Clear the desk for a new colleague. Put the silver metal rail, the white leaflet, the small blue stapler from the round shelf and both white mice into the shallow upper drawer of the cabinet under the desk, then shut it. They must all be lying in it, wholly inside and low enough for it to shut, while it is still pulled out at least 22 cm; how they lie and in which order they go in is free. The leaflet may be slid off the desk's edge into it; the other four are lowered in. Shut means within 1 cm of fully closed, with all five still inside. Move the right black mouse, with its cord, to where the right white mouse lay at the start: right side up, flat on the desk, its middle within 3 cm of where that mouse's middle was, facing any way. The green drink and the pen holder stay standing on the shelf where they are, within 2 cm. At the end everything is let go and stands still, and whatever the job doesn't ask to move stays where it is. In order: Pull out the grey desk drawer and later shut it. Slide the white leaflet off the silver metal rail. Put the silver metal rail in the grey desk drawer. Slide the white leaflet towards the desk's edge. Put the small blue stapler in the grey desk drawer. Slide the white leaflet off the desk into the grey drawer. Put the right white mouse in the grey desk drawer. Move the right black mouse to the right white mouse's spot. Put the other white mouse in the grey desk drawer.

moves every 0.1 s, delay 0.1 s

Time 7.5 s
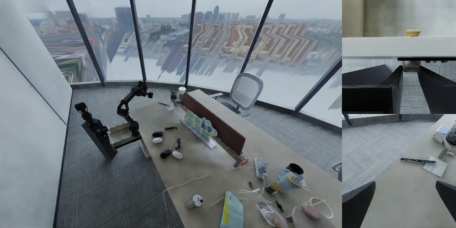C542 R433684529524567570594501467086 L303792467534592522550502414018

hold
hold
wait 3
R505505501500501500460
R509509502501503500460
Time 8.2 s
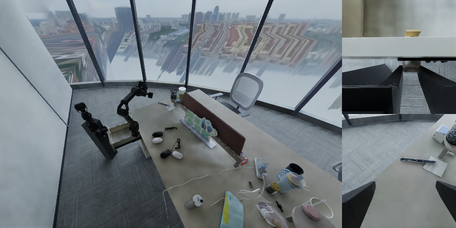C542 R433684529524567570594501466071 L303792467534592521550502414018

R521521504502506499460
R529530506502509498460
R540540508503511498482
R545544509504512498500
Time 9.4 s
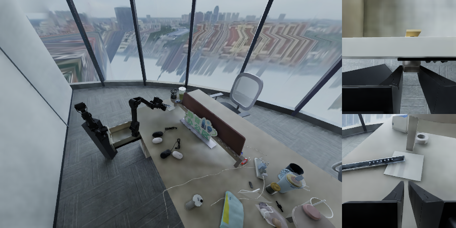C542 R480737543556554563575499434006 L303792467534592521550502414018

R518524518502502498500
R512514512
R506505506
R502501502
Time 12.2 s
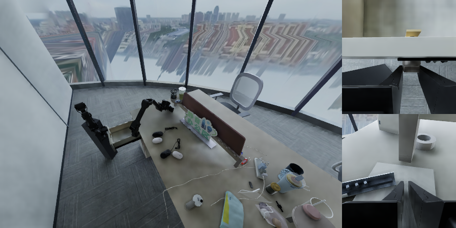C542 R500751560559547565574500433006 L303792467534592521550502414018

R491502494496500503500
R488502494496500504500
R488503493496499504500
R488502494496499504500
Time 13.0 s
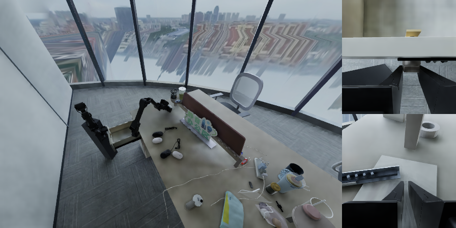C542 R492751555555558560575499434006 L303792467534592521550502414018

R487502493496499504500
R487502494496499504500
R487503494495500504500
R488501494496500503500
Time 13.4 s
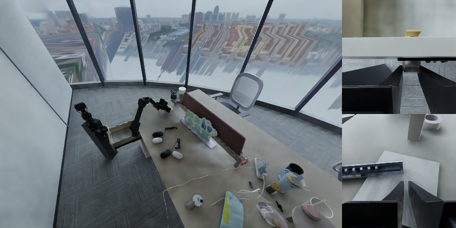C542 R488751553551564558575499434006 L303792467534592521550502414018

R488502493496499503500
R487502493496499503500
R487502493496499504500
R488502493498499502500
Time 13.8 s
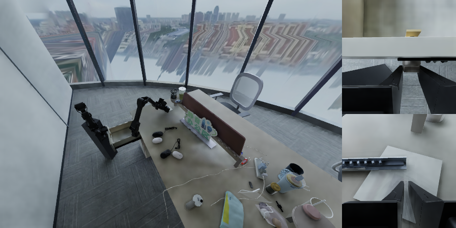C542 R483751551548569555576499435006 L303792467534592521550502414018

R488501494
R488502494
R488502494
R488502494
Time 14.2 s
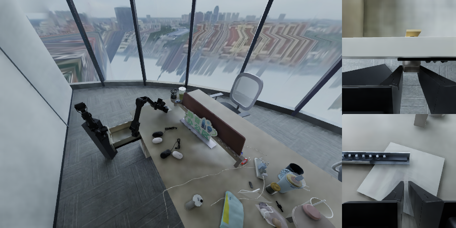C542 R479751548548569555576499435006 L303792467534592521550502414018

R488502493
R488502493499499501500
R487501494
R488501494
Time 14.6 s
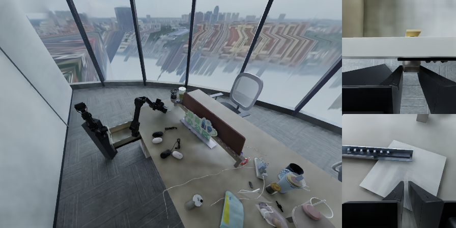C542 R475751546547569555577499436006 L303792467534592521550502414018

R487502493
R488502493
R488501494
R488502494500499500500
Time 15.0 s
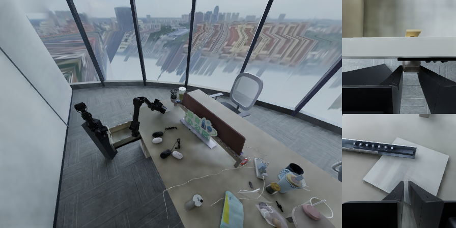C542 R470751544547569555577499436006 L303792467534592521550502414018

R488502493
R488502493
R488500494500499501500
R488501494
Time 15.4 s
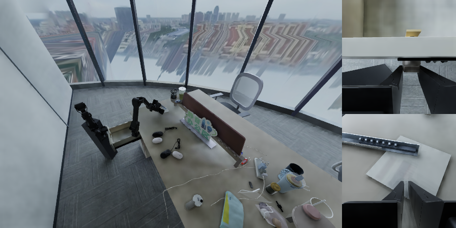C542 R466751542547569556577499437006 L303792467534592521550502414018

R488501494499499500500
R488501494
R488501494
R489501493500499501500
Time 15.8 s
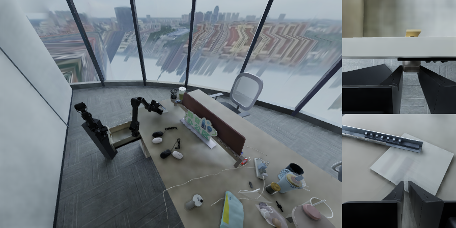C542 R461751540546569556578498438006 L303792467534592521550502414018

R488501494
R489501494
R489501494
R493499496
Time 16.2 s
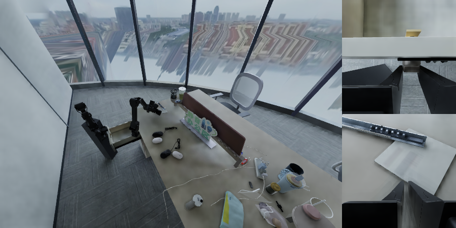C542 R457752537545570556579498438006 L303792467534592521550502414018

R496499497
R498499499
hold
hold
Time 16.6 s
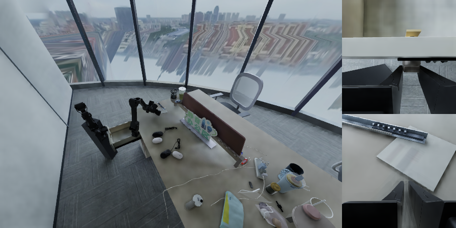C542 R456752536545570556579498438006 L303792467534592521550502414018

hold
R500496501497496499540
R500492502495493499540
R501481507489484499536
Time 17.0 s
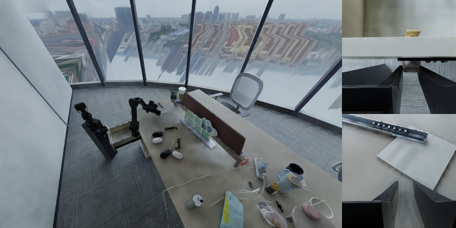C542 R455751536542572555582496442042 L303792467534592521550502414018

R502474511485478499514
R504470518482470500500
R504472522482466501500
R507475528485463503500
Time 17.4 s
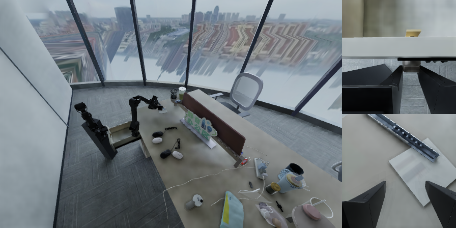C542 R457741543520585548597489479056 L303792467534592521550502414018

R507481533488461504500
R508486534493465505500
R507489532496468505500
R506493524498478504500
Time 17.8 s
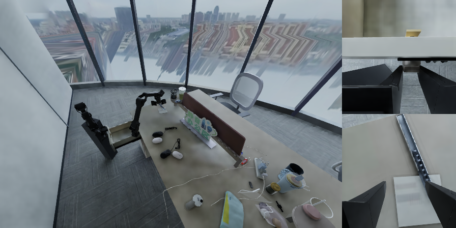C542 R460736556490591540596498529056 L303792467534592521550502414018

R504494516500486503500
R502498507500494502500
R501498502
R501498501
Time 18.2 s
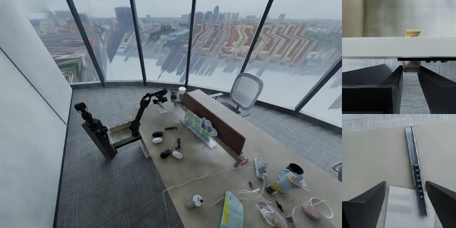C542 R460736560482591538591501541056 L303792467534592521550502414018

R501499501
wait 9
R499505504
R500510508
R501523518501501499500
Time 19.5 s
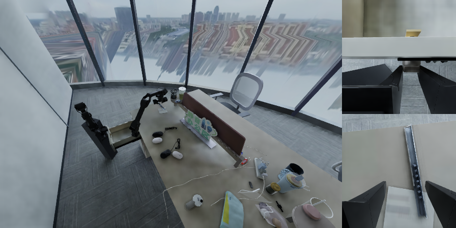C542 R461737562482591538591501541056 L303792467534592521550502414018

R503532525
R506531523501500499500
R508527517
R505518511
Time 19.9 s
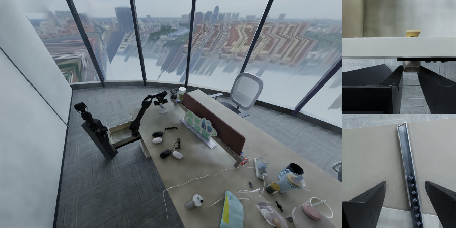C542 R462749570483590539592499540056 L303792467534592521550502414018

R501513507
R500506504
R501502502
hold
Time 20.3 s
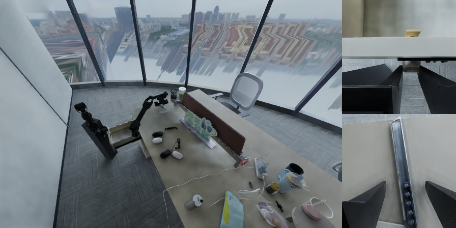C542 R463752572483590540591499541056 L303792467534592521550502414018

hold
hold
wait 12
R499499500501500500460
R499500500501500500460
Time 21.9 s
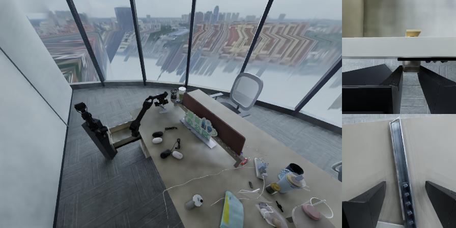C542 R463752572483590539591499541042 L303792467534592521550502414018

R501500499500501500460
R498488502503500499480
R500500500500500500500
R500500500500500500500
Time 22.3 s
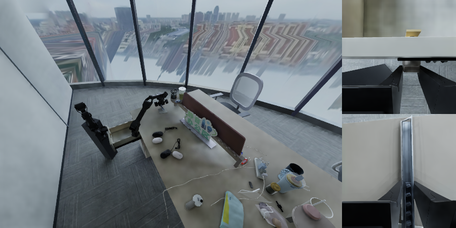C542 R463752571483590540592499540013 L303792467534592521550502414018

hold
R499500500500500500514
hold
hold
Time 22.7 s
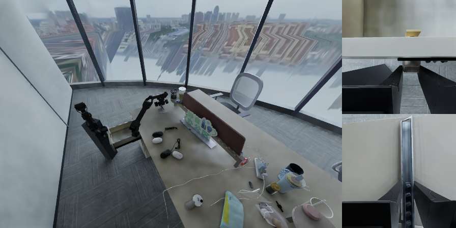C542 R463752571484590540592499540029 L303792467534592521550502414018

R500499500500500500484
R500499500500500500487
hold
hold
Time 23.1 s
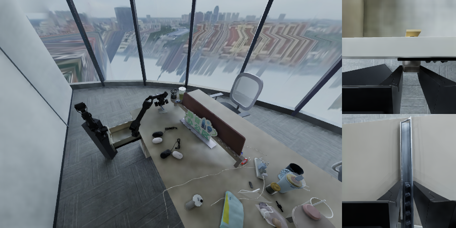C542 R463752571483590539592499540014 L303792467534592521550502414018

R500494497
R500488493
R496477487
R491468482
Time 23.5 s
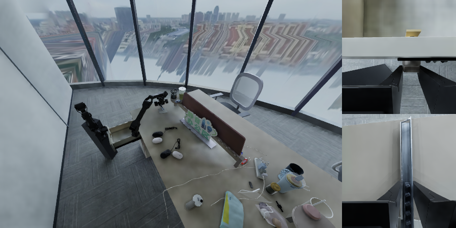C542 R462748569484590539592500539014 L303792467534592521550502414018

R492468483
R496473485
R483484480
R469490474499501499500
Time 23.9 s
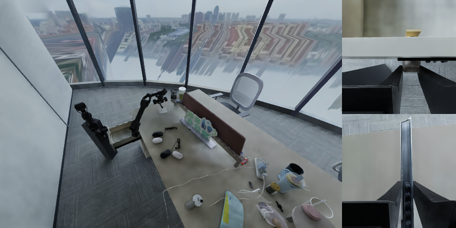C542 R459736562484590540592499540014 L303792467534592521550502414018

R454496468
R446499465
R442501462499499500500
R442502463
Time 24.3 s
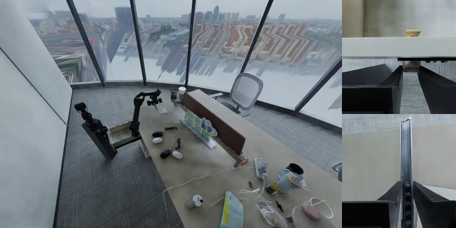C542 R438735549485591539592498540014 L303792467534592521550502414018

R442501463499497499500
R442502463499496499500
R442502462499494499500
R442502462500493500500
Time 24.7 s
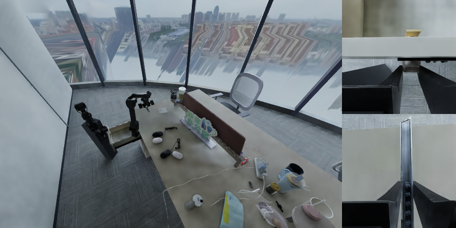C542 R414734534484592537589497545014 L303792467534592521550502414018

R442502463500491500500
R443502463500489500500
R443502462500487499500
R442502463501485500500
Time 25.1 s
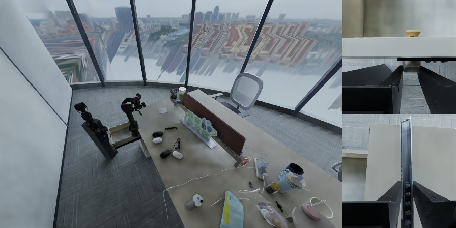C542 R391734519479592534581497558014 L303792467534592521550502414018

R442502463501483500500
R442501463500482500500
R443504462500481500500
R442505462501481501500
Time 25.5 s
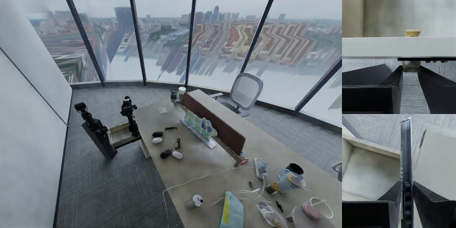C542 R367735505472591529564496577014 L303792467534592521550502414018

R446517465501484501500
R450527468501487501500
R467546478500494501500
R479557486501500502500
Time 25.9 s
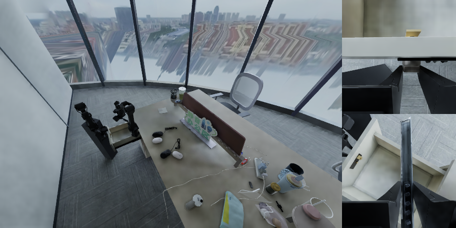C542 R347746492465590524549495587014 L303792467534592521550502414018

R491564493501504502500
R494564496501505502500
R493562495500506502500
R490560492500505501500
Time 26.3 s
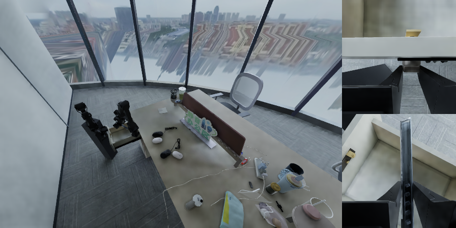C542 R344771490464589528554496584014 L303792467534592521550502414018

R486555489500503500500
R483551486
R480547485
R480546485
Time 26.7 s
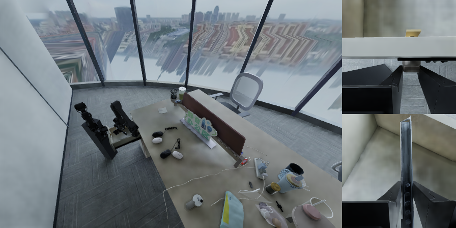C542 R338793484465589529556495582014 L303792467534592521550502414018

R486538490
R492532494
R497522499
R500515499
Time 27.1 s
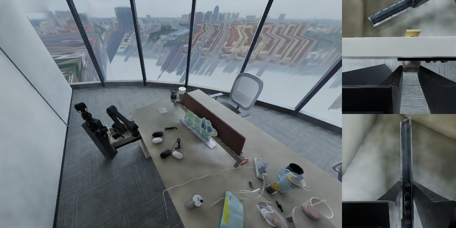C542 R334806481465589529556495582014 L303792467534592521550502414018

R500507500
R499502500
hold
hold
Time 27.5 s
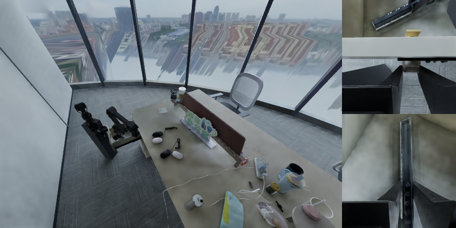C542 R334808481465589529557495582014 L303792467534592521550502414018

hold
R501500500500501500523
R500500501500501501523
R501500500500500500513
hold
